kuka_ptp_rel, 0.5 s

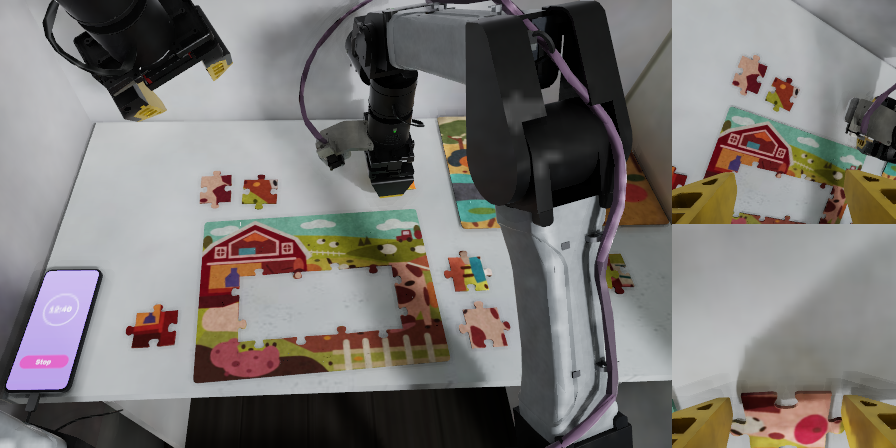R joints 16 133 104 -61 2 -79, 427 -114 16, 1 -3 -100, 100 8 1, 56. L joints -17 92 97 -70 0 -46, 350 121 252, 39 -12 -91, 42 -86 30, 56. Camera -37 -8 571, 56 -4 -83, -5 -100 2

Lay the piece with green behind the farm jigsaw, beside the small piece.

R: PTP_REL {A1 -1.46, A2 -4.58, A3 5.86, A4 -10.91, A5 -0.35, A6 0.22}
R: GRIP(55.9)
L: GRIP(56.0)
